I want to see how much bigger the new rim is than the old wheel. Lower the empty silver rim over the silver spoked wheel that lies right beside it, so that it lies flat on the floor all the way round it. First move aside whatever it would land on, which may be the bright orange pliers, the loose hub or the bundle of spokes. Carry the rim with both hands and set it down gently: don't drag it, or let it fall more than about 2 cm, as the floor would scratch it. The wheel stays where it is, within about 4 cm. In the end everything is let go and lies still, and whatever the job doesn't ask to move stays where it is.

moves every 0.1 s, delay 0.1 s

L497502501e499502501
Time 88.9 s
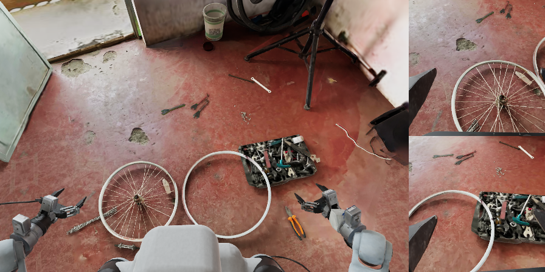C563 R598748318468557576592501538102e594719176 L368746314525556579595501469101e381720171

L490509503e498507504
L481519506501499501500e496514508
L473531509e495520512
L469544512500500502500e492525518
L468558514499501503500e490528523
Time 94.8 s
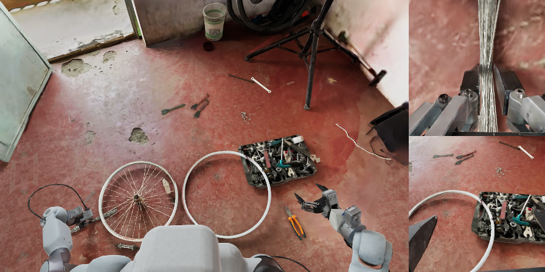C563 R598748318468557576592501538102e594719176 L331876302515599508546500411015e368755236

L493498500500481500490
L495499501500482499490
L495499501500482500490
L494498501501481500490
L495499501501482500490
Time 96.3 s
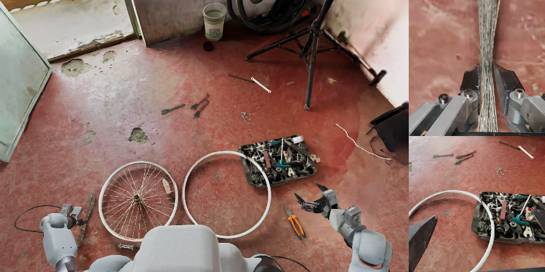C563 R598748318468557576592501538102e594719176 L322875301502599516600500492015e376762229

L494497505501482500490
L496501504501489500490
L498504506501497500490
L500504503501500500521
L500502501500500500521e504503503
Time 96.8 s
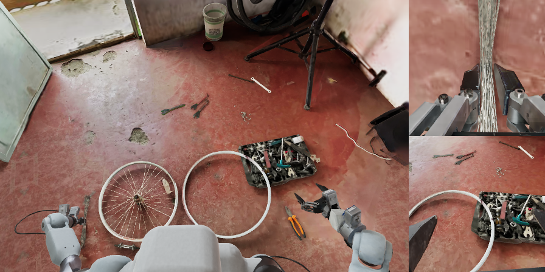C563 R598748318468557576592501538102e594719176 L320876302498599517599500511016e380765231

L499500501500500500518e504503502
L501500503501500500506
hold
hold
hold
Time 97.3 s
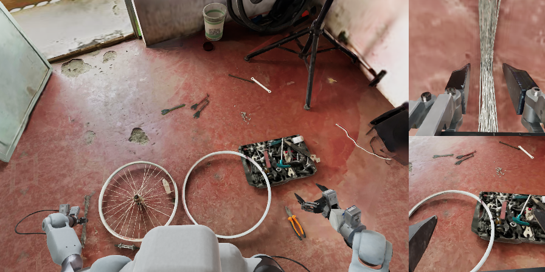C563 R598748318468557576592501538102e594719176 L320877302498599517599500511034e381766231

L500485500
L500469500
L505455499501506501500
L513449498503511502500
L518456496503512502500
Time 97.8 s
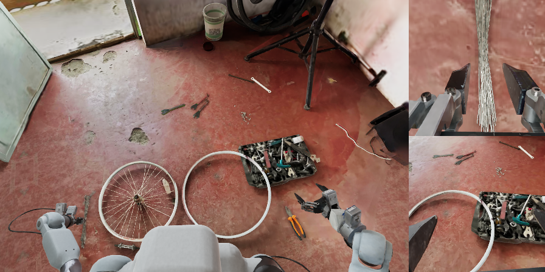C563 R598748318468557576592501538102e594719176 L322864300499599517600501505034e382766225

L516462495503513503500
L510479497502509502500
L503492499501503500500e503501496
Le503503503
hold
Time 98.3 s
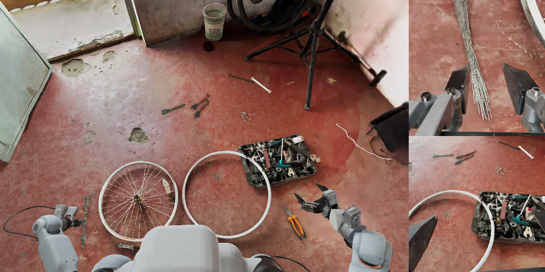C563 R598748318468557576592501538102e594719176 L327852298499598520600503492034e385765214

hold
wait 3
L510501495501507501500
L519502489502514502500
L525504484502517503500
L525503485502518503500
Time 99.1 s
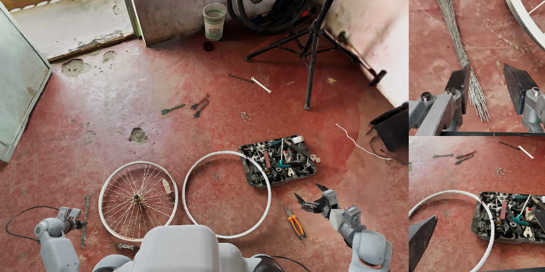C563 R598748318468557576592501538102e594719176 L332853296500597522598504479034e387765209

L526502485502519503500
L525502485502519503500
L527503484502518503500
L527503485502518503500
L527503485502519503500
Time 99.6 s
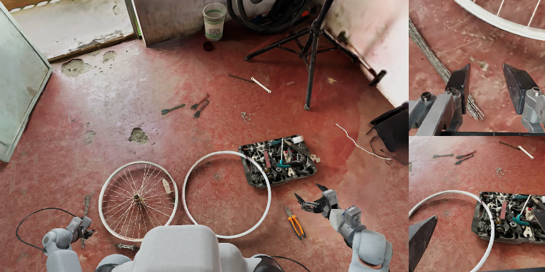C563 R598748318468557576592501538102e594719176 L344855288504596526585511449034e391761196

L526503485503519503500
L527503484502518503500
L527504483502518503500
L527503485502519502500
L527504483502518502500
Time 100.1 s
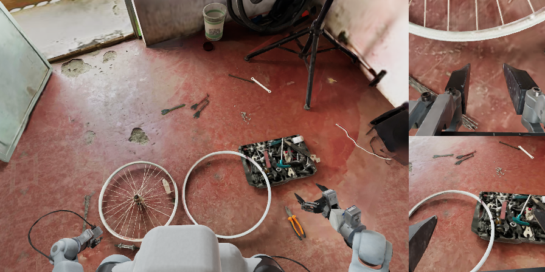C563 R598748318468557576592501538102e594719176 L357856281508595529563518424034e394755185

L527503485502518503500
L529503484502519503500
L529503485503519502500
L528504484502518502500
L528504483502518502500
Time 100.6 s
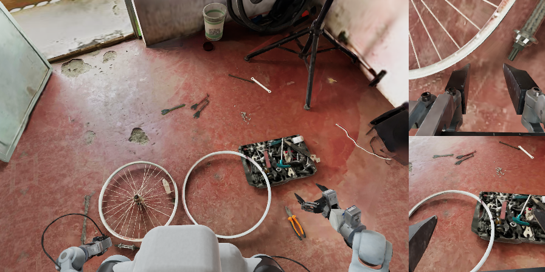C563 R598748318468557576592501538102e594719176 L369858273513594530533525409034e395747177

L528502485502518502500
L517502490501511501500
L515501493501510501500
L515501493502511502500
L518502490501511501500
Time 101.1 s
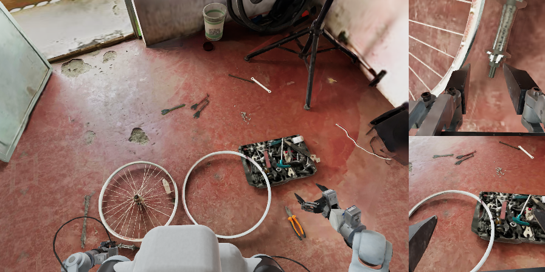C563 R598748318468557576592501538102e594719176 L379859268517594530509528405034e395742173

L513501493501507500500
L510500496501506500500
L509500496501506501500
L509501496500505501500
L508501496500504500500
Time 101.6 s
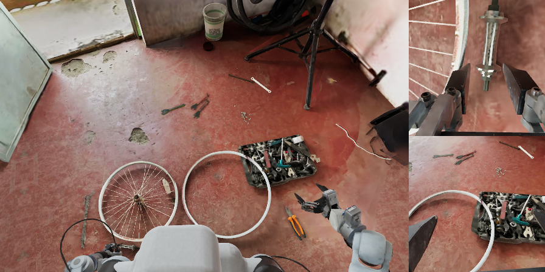C563 R598748318468557576592501538102e594719176 L384860265519594529497530405034e394739171

L507500497501504500500
L506500497501504501500
L507500497500504500500e491491500
L507500498500504500500e490491501
L503500498
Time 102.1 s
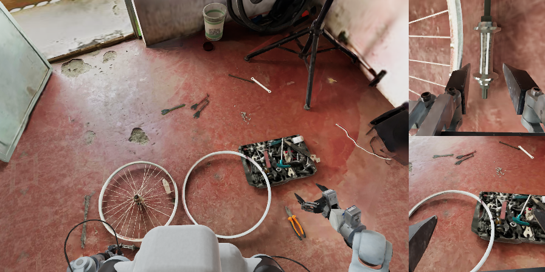C563 R598748318468557576592501538102e594719176 L387860263520594528490531405034e393737171

L503500498
hold
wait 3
L501510504
L501520508
L501516506
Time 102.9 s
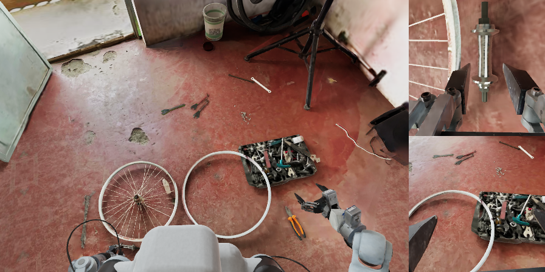C563 R598748318468557576592501538102e594719176 L388862264520594528489531405034e392737172

L500514505
L499516505
L500516506e494508510
L500511503e493504507
L500509502
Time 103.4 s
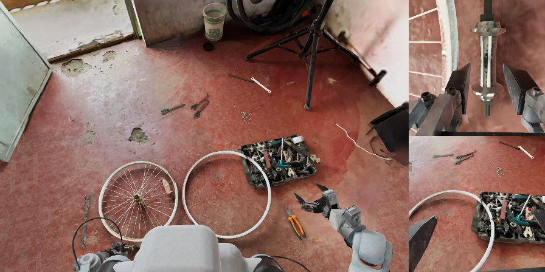C563 R598748318468557576592501538102e594719176 L388869266520594528489531405034e391742176

L500508502
L499507503
L500506503
L500506502
L500506502
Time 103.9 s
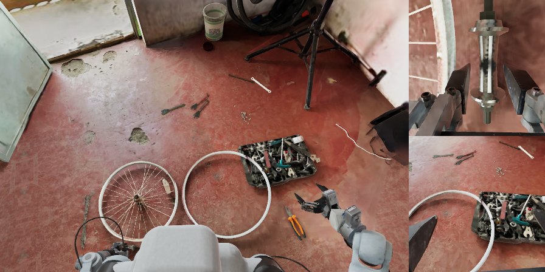C563 R598748318468557576592501538102e594719176 L388873267520594528489531405034e390744178

L500506502
L500505502
L500502501
hold
hold
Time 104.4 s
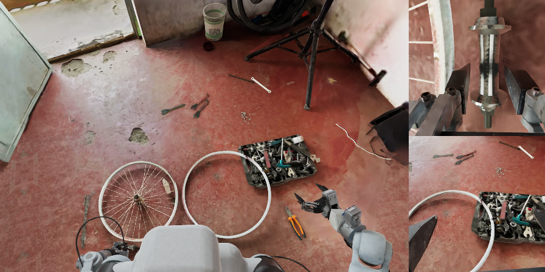C563 R598748318468557576592501538102e594719176 L388875268520594528489530405034e390746179

hold
L501501500500500500465
L501501500500500500465
L500500500500500500475
L500500501500500499480
L500500501500500499479
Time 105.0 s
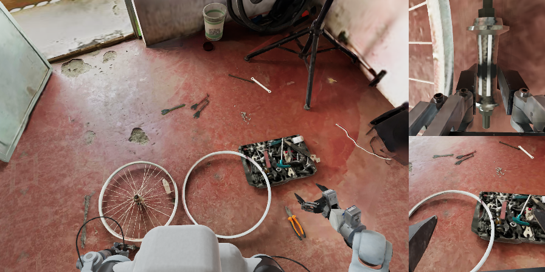C563 R598748318468557576592501538102e594719176 L388875268520594528489530405020e390746179

L500500501500500500479
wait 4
L500498500
L500496500
Re503479496 L498496490
Re504473495 L494497481
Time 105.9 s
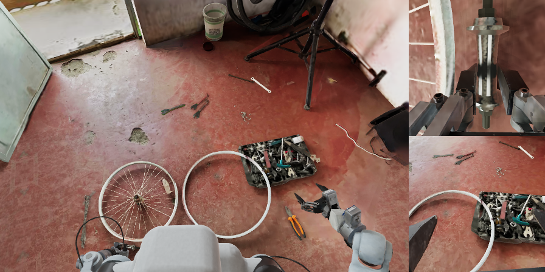C563 R598748318468557576592501538102e594718176 L388874267520594528489531405020e390745179

R501502499 L492498469
L490498464
Re502482498 L493499475e494482492
Re503477498 L494499480e492484495
R501502499 L494498481
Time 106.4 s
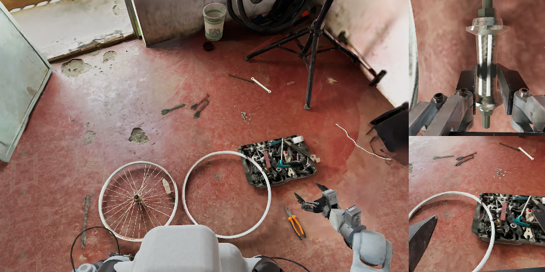C563 R598748318468557576592501538102e596709175 L384873256520594528489531405020e390738174

L495503482
L497507492
Re501486500 L500505500501500500523
Re501486499 L501502500501500499523e495498502
R501502499 L500500499500500499521e495497502
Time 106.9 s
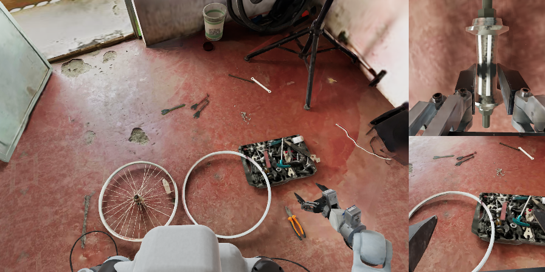C563 R598748318468557576592501538102e596704174 L383875251520594529489531406028e389736173

L498500498499500500508
L499501497
hold
hold
hold
R500500500500500500460 L499485499
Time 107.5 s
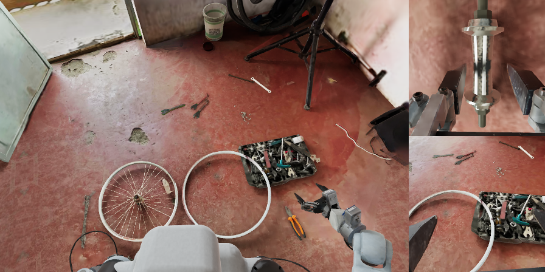C563 R598748318468557576592501538102e596703174 L383875251521594528489531406043e388735173

R500500500500500500460 L500470499
R500500500500500500460 L499476501
R500500500500500500471e501487500 L504478505500497500500
R500500500500500500483e501484500 L508476506499494499500e501485493
R500501499499500500492 L509474508500494498500e501485493
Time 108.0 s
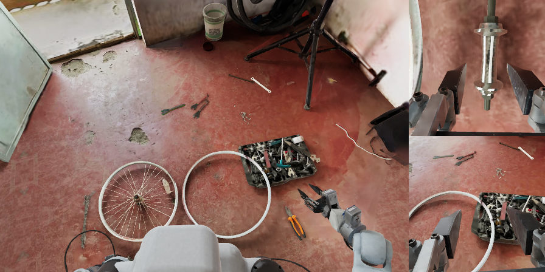C563 R598748318468557576592501538049e597701174 L384865251520594528493530405043e388729170

L506480506500496498500
L505485505500496499500
L506488504499496499500
L507490504499496499500
L504492504500497499500
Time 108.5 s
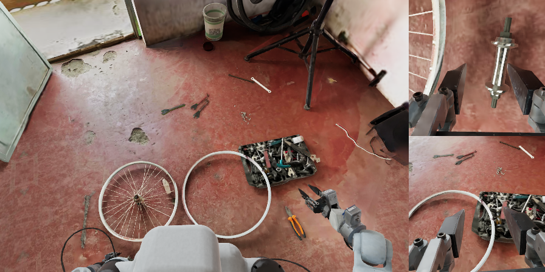C563 R598748318468557576592501538045e597699175 L387856254520594529502529404043e389725167

Re500494500 L504493503500497499500
Re500494500 L502494502
L503495502500498499500
L502495502
L502495501500498499500
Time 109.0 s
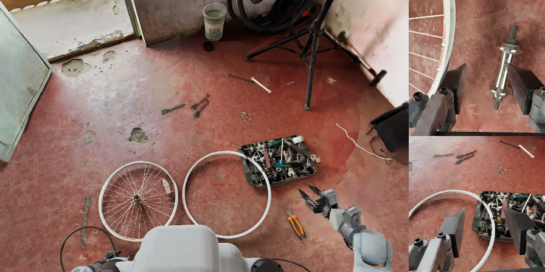C563 R598748318468557575592502538045e597697175 L389854255520593530507529404043e390724166

L502495502
L501498500
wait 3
R500501500e500501500
R501504502501501501500e500505501
R502508505501502503500e502510502
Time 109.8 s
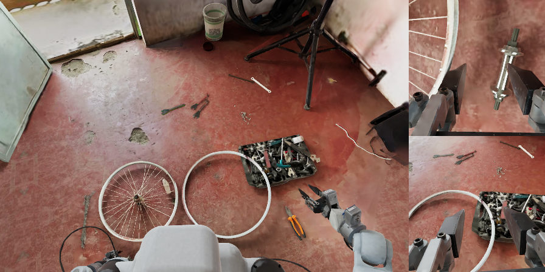C563 R598748318468557576592501538045e597698175 L389852256520593530509529405043e391724166

R502513507500503506500e504515504
R502517510500504508500e505520506
R502522512500505509500e505524508
R500527514500505510500e506527511
R497532517499505511500e507529514
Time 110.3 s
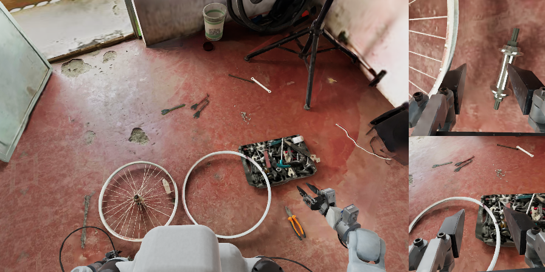C563 R599756323467552579594512532045e599707178 L389852256520593530509529405043e391724166

R494536519498504511500e508531517
R489540521497504511500e509533521
R485544523496503512500e509533524
R480547524495502511500e509532528
R477549525494502510500e509531530
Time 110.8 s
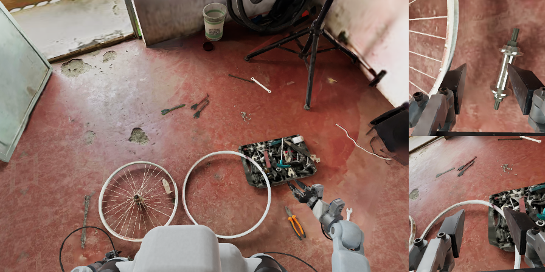C563 R595776334463549579592531525045e603722187 L389852256520593530509529405043e391724166

R472550525493500509500e509530533
R469552524492499507500e509527536
R468552523491499505500e509523538
R467552520490498504500e508520539
R469550518490497502500e508517541
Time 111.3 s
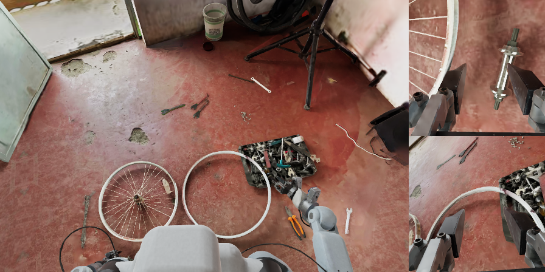C563 R581801346457554572587545519045e608735204 L389852256520593530509529405043e391724166

R473550515490496499500e508513541
R478549511490496497500e508509540
R484546509490496495500e507505539
R491544506490497493500e507501538
R499541505491497492500e507498536
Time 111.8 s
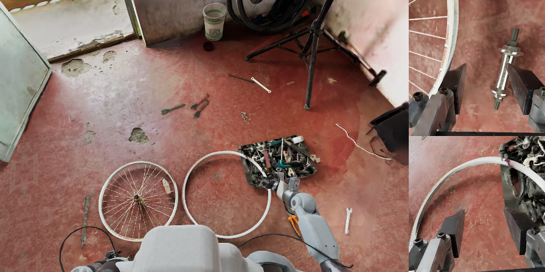C563 R571825353456567559588544516045e613740224 L389852256520593530509529405043e391724166

R506538502491497491500e506496534
R514535501491498490500e505494531
R519530500492498489500e505492528
R523526499493498489500e505491525
R526521499494499490500e504490522
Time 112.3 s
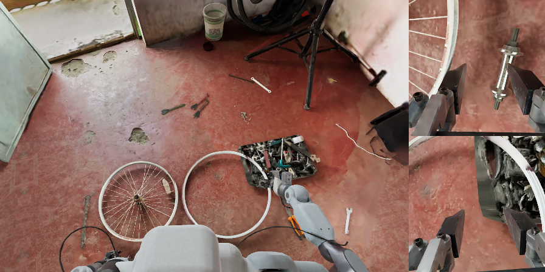C563 R577843353466582547594531514045e616737239 L389852256520593530509529405043e391724166

R528518499495500490500e504490519
R528515499495500491500e503491516
R525511498496500492500e502493513
R522507499497500493500e502494509
R515505498498500495500e501495507
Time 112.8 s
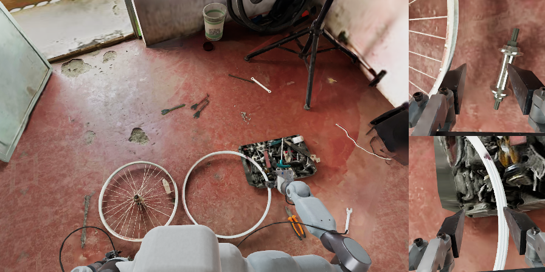C563 R590850352480590539598517511045e618733247 L389852256520593530509529405043e391724166

R508503500e501497504
R503501500e500499502
hold
hold
hold
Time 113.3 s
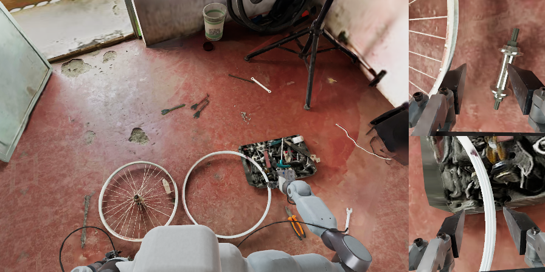C563 R593851352483591538598514511045e618732249 L389852256520593530509529405043e391724166

hold
L502499503500499500500e501501500
L506499511503496498500e502504500
L513498524507492495500e503508501
L518496535510488493500e505512502
L520494545512485491500e507516503
L521491553514482489500e508520504
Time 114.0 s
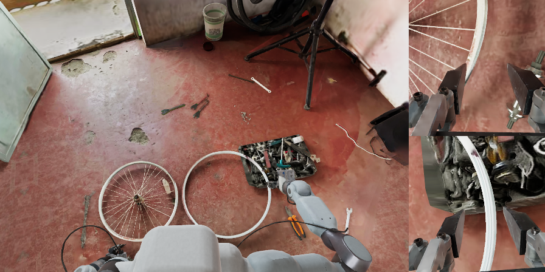C563 R593851352483591538598514511045e618732249 L395850267523588543524537410043e393727166

L519488559515479487500e509523506
L516485561516476486500e511525507
L510484562516473485500e512527509
L506485559514471484500e513529511
L502488554512470484500e513530513
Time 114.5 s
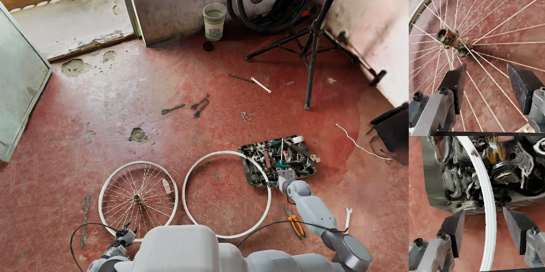C563 R593851352483591538598514511045e618732249 L403843297516566573569546443043e398739169

L500492549510469483500e514531515
L500500541507469482500e515532518
L503507534504470481500e516532520
L509515526501471481500e516531522
L517522520497473481500e516530524
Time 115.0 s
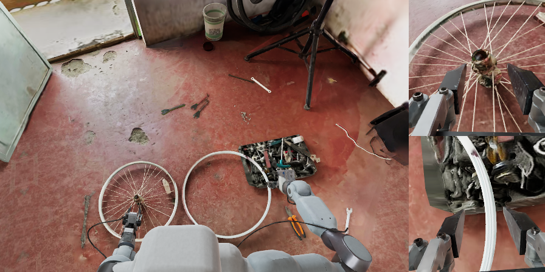C563 R593851352483591538598514511045e618732249 L402841318489555583598522498043e406754177

L529528514494477480500e516529526
L539529511492480481500e516528527
L548530506489484482500e515526528
L558527504487488482500e515524529
L562522502487492483500e514522529
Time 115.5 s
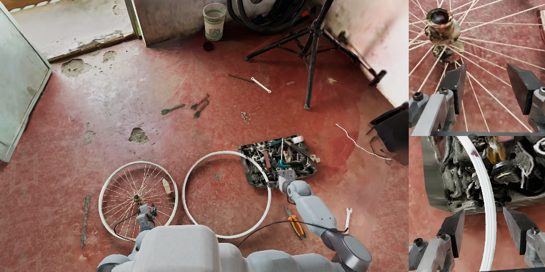C563 R593851352483591538598514511045e618732249 L419856322481573566593492536043e414767190

L566516501487495485500e513519528
L566512498487498487500e513517528
L565507497488501488500e512515527
L559503496489503490500e511512524
L552499496490504493500e509511522
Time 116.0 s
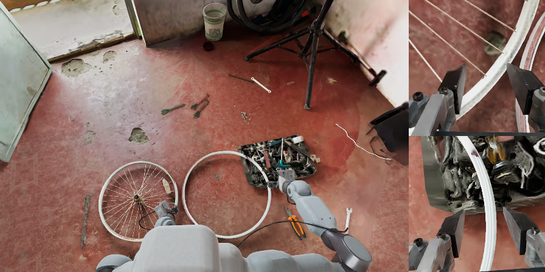C563 R593851352483591538598514511045e618732249 L452863319498590544586479546043e421776202

L544497496492505494500e508509520
L535496496494505495500e506506515
L523497497495503497500e504504511
L514498499497502499500e503503508
L506500500e501501504
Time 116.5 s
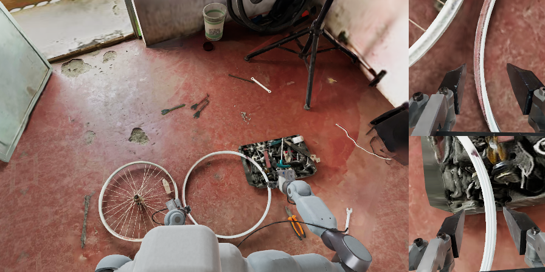C563 R593851352483591538598514511045e618732249 L470862316508594533587477544043e425779210

L502501499
hold
hold
hold
R500509496500502500500 L499510501500501500488
R501518492500503500500 L498519502500502500488
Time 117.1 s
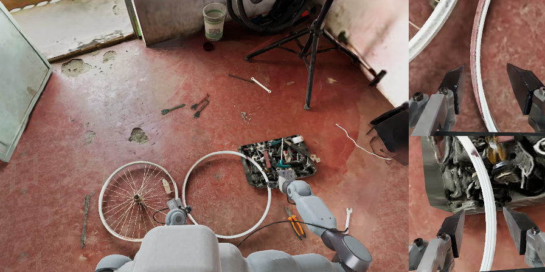C563 R593851352483591539598514511045e618732249 L471862316509594532587477543041e424780211

R500516492 L496515501500501501491e477501514
R502515494499502500500 L497513500e473501516
R503514497500503500500e499501505 L498513502
R501516495e499501505 L499515500
R503512495 L498512500e483500513
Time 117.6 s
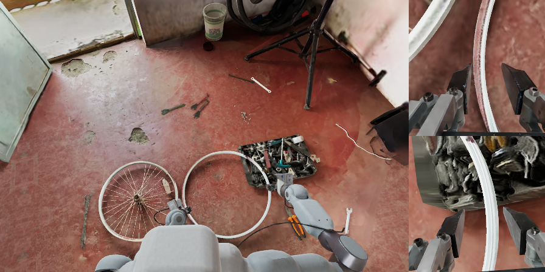C563 R593859349484591539599514507045e617734249 L471870317509594532588477542032e417780216

R503510499 L498509500e480499515
R501509500 L497508501
R500508500 L500507500
R501506500 L499506500
R501506500 L499505501e491499508
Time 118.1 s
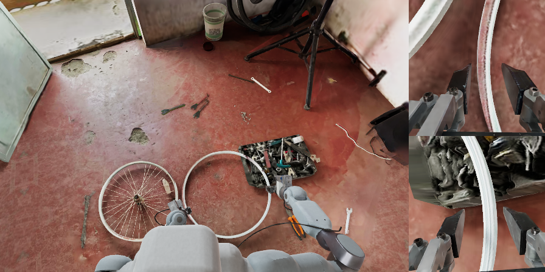C563 R593863349484591539599514507045e616736250 L470874316509594532588477542032e413780221

R501506500e500498506 L500505501e489499509
R501506500e500498506 L498506500
R503504500 L499504500
R503502500 L499502500
hold
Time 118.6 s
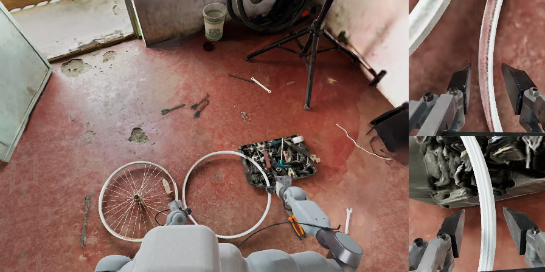C563 R594865348485591539599514507045e616736252 L470876317509594532588477542032e411780223

hold
hold
R500501500501501500460 L499500500500501500467
R500501500500501500460 L499500500500501500467
R499501499500500500466 L499500500500501500478
R500500500500500500485 L499500500500500500487
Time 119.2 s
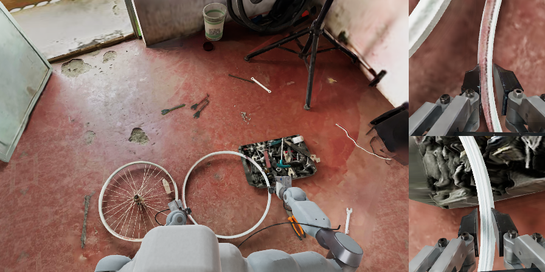C563 R594865349485591539599514506016e616735252 L470876317509594532588477542013e410780223

R500500500500500500485 L499500500500500500486
R500500500500500500485 L499500500500500500486
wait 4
R500485500 L499480500500500501490
R500470500499500502490 L499460500499500502490
R497456504500500503490 L497443503500500502490
R492452505500500503490 L491438504500499502490
R478467503 L479456502e480493499
